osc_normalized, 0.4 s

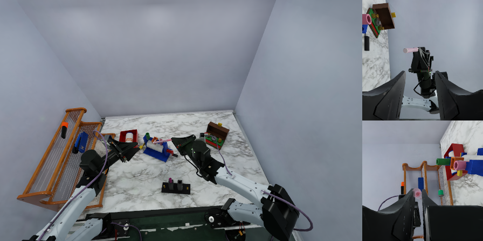R 318 -52 268, 89 45 -12, -4 -17 -98, 11. L 287 133 281, 69 -73 0, 0 0 100, 43. Camera -111 -68 879, 67 -4 -74, -8 -100 -2

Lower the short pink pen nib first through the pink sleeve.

[0.036, 0.105, -0.002, 0.074, 0.001, -0.008, 1.00, 0.000, 0.000, 0.000, 0.000, 0.000, 0.000, -0.04]
